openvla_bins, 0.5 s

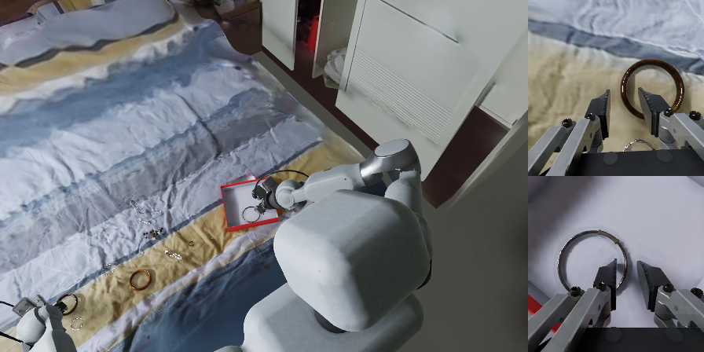R -26 132 1377, -35 25 90, 65 -63 43, 24. L -696 462 1121, -38 27 88, 58 -68 46, 29. Camera 1228, 0 -57 -82

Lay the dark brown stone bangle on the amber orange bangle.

122 111 92 128 127 128 62 128 133 137 128 128 128 61
